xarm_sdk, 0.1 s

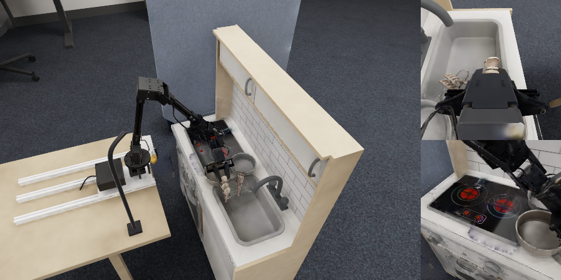R 262 -167 65, -1 -79 -61, -100 1 0, 26. Camera 11 -735 864, 24 67 -71, 94 -34 0
arm.set_servo_cartesian([261.8, -167.4, 65.4, 180.0, -52.5, -90.5])
arm.set_gripper_position(393)

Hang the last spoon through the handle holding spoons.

arm.set_servo_cartesian([262.2, -165.6, 59.7, 179.4, -52.2, -89.6])
arm.set_gripper_position(0)
